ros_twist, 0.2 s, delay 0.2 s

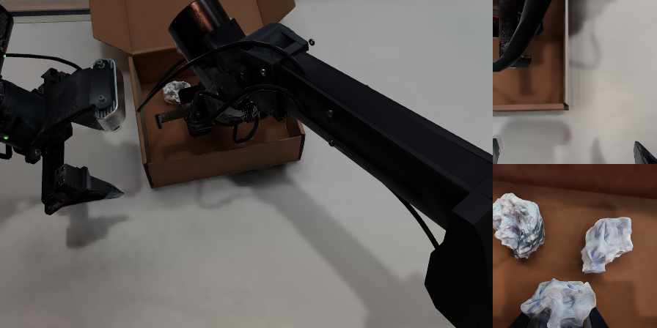R 510 38 39, 49 15 -86, 27 -96 -1, 33. L 409 162 94, 7 -62 -78, -99 -13 1, 87. Camera 76 24 600, 53 -3 -85, -5 -100 0

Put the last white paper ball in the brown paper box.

right_twist: {linear: {x: -0.004, y: 0.017, z: -0.019}, angular: {x: 0.00, y: 0.00, z: 0.00}}
right_gripper: {position: 0.026}
left_twist: {linear: {x: 0.000, y: 0.000, z: 0.000}, angular: {x: 0.00, y: 0.00, z: 0.00}}
left_gripper: {position: 0.088}
